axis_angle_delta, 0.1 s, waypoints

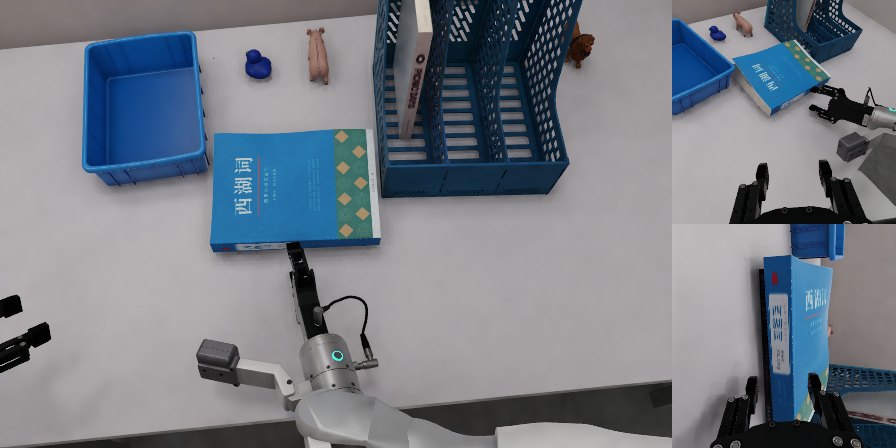R 489 57 46, 92 13 -37, 37 -3 93, 48. L 396 321 219, 50 -71 -50, -67 -68 29, 49. Camera 207 40 750, 43 -6 -90, -13 -99 0

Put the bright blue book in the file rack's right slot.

right position: 1.8 -0.2 -0.6; rotation: 0.34 0.91 -0.25 0.2; gripper: 4.8
left position: 0.0 0.0 -0.1; rotation: -0.71 0.69 -0.10 0.4; gripper: 5.0
